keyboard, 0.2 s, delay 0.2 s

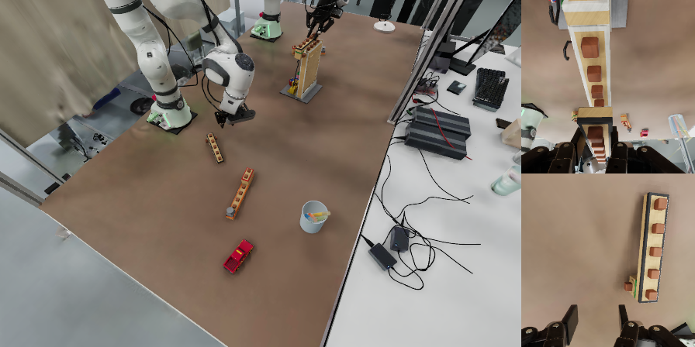R -164 750 808, -30 94 15, -85 -19 -50, 49. L 233 530 1156, -41 71 -58, 81 -1 -58, 31. Camera 850, -1 82 58, 100 1 0

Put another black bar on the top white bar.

R> a5 f6 s24 i3 e1 l1 L> x31
